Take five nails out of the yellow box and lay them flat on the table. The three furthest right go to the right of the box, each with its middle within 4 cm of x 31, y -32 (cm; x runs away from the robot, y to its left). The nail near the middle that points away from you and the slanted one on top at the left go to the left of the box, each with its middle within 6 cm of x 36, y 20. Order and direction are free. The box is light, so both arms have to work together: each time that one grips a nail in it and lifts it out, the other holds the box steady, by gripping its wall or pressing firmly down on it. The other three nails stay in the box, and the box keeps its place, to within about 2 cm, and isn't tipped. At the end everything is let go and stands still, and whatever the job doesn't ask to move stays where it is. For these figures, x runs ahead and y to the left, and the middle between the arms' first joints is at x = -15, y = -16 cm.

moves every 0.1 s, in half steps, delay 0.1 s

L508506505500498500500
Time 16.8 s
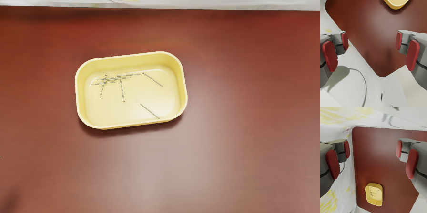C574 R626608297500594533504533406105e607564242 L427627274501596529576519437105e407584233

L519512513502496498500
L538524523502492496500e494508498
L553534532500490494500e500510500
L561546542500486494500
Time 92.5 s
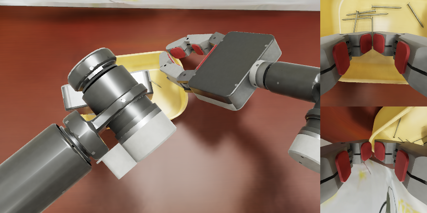C574 R510678332446571545437501422009e606606240 L481691305497598518598500518006e452593236

L500502500500500500505
hold
hold
hold
hold
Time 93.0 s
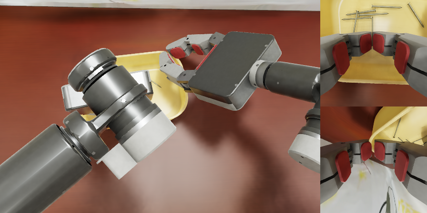C574 R510678332446571545437501422009e606606240 L481691305497598518598500518006e452593236

hold
hold
hold
L500502500
hold
hold
hold
hold
hold
L500502500
L500504500
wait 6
L500504500
hold
hold
L500504498
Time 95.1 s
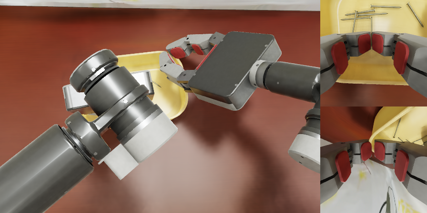C574 R510678332446571545437501422009e606606240 L482691306497598518598500517005e452593236

hold
hold
hold
hold
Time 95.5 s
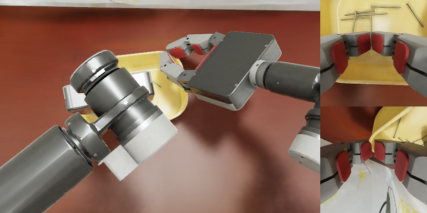C574 R510678332446571545437501422009e606606240 L482691306497598519599500517005e452594236

hold
L500502498
hold
L500502496
L500502496
L500502496
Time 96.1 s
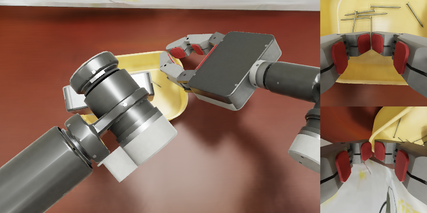C574 R510678332446571545437501422009e606606240 L482691306497598519599500517005e451594236

hold
hold
hold
hold
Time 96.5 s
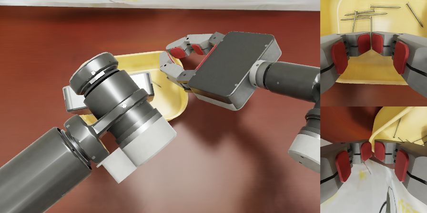C574 R510678332446571545437501422009e606606240 L482691306497598519599499517005e451595236

L502500498
L502502496
L500502494
L500502494
L502502496
hold
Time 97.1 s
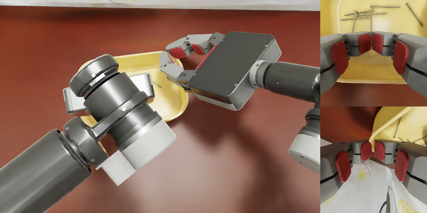C574 R510678332446571545437501422009e606606240 L482691305497598519599499517006e450596236

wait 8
L498498498
L498494498
L500494498
L500492500
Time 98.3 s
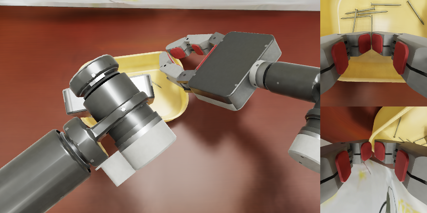C574 R510678332446571545437500422009e606606240 L482691304497598518598500517006e450596236

L500490500
L500490500
L500494502
L500498502
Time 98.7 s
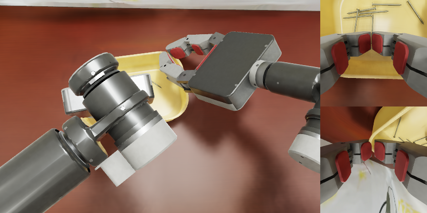C574 R510678332446571545437500422009e606606240 L482690303497598518599500517006e450595236

hold
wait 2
L496498500500500500512
L494496500500500500512
L492496501
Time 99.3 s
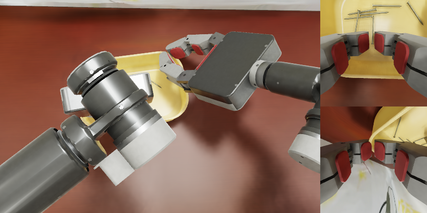C574 R510678332446571545437500422009e606606240 L481689304497598518598500517016e450595236

L492496501
L490496501
L492494501
L492494501
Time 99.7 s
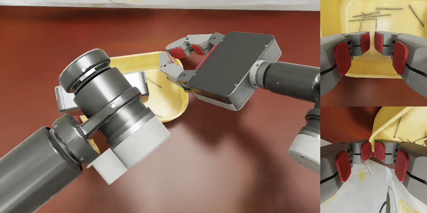C574 R510678332446571545437500422009e606606240 L479688304497598518598500517017e448595236

L492496501
L494498500
hold
hold
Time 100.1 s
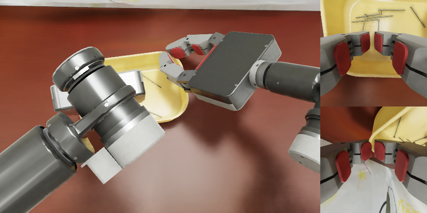C574 R510678332446571545437500422009e606606240 L478687304497598518598500517017e447595236

hold
L500502500
L500504500
L500506500
L500504500
L500504498
L498506498
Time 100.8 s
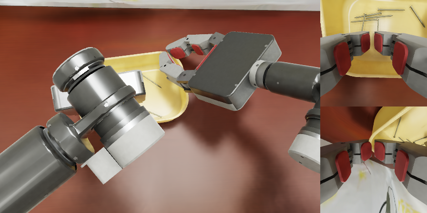C574 R510678332446571545437500422009e606606240 L478688304497598518598500517017e447596236

L498506500
hold
hold
hold
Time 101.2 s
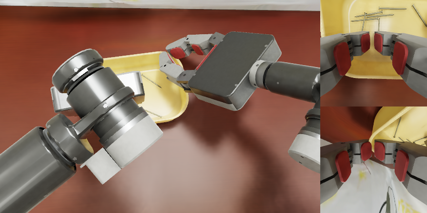C574 R510678332446571545437500422009e606606240 L478689304497598518598500518017e447596236

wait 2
L500502500
L500504498
L500504500
L500504500
L500504500
hold
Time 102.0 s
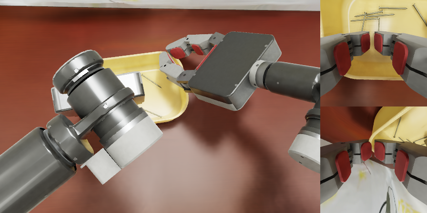C574 R510678332446571545437500422009e606606240 L478689304497598518598500518017e447597236

L500504500
L500504500
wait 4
L500502498504500502500
L500500498506500502500
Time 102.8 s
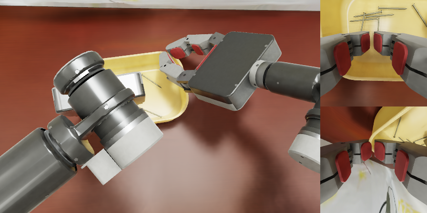C574 R510678332446571545437500422009e606606240 L478690304497598519598500517016e446598236

L500502498506500502500
L500502500508500501500
L500502498508500501500
L500502498506500502500
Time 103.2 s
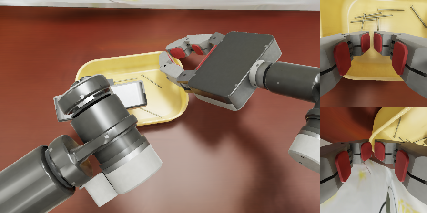C574 R510678332446571545437500422009e606606240 L478689304496597525598500517016e444604234

L500500498506500502500e505534484
L500500498508500501500e506540479
L504504496508500499500
L502502496506500500500
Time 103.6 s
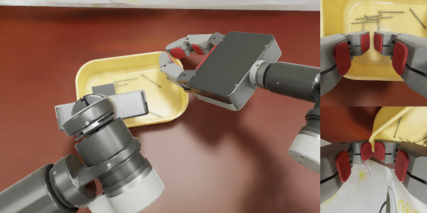C574 R510678332446571545437500422009e606606240 L478689304495595531598500517017e444610232

hold
hold
hold
hold
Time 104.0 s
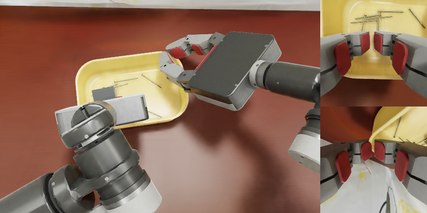C574 R510678332446571545437500422009e606606240 L478689304495594533598499517017e443612231

L503500508504510502500
L503500514506518502500
L501502508504512500500
L501500508504510500500e503518488
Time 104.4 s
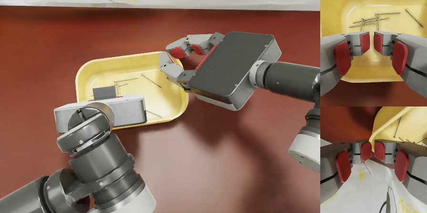C574 R510678332446571545437500422009e606606240 L479689306497593535599500510017e441614230

L503500510504514502500e505520486
L505502508502514500500
L505500508502514500500
L505502508504514500500
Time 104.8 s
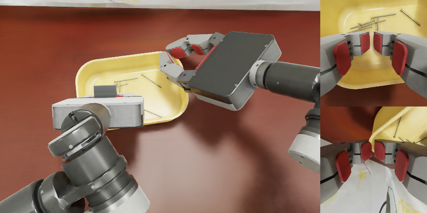C574 R510678332446571545437500422009e606606240 L479689308500592538600500499016e440616228

L504500506504512500500e499514490
L502500504502512500500e505512492
L506502504500512500500
L504500504500510500500
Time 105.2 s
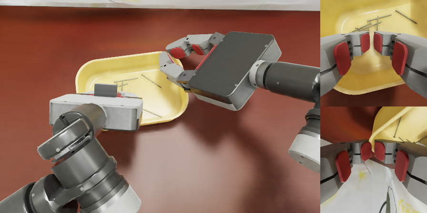C574 R510678332446571545437500422009e606606240 L481689309504592540599500489016e439618227

L502500504502508500500
L502500504502508500500
L502500504502508500500
L502500504502506500500e504506494
